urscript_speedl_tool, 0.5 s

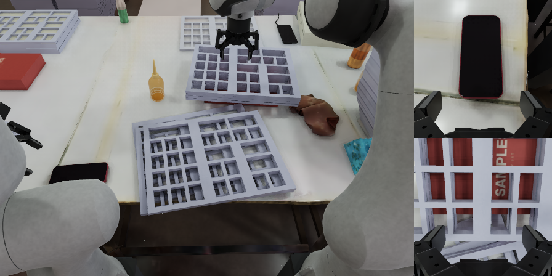R 107 524 847, 1 100 1, 100 -1 -7, 85. L -483 608 454, 49 87 6, 12 0 -99, 85. Camera 714, 1 75 66, 100 -1 0

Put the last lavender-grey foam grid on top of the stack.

speedl(in_tool([0.000, 0.002, 0.001, 0.00, 0.00, 0.00]), a=5) # right
rq_move(0) # right
speedl(in_tool([0.000, 0.000, 0.000, 0.00, 0.00, 0.00]), a=5) # left
rq_move(0) # left
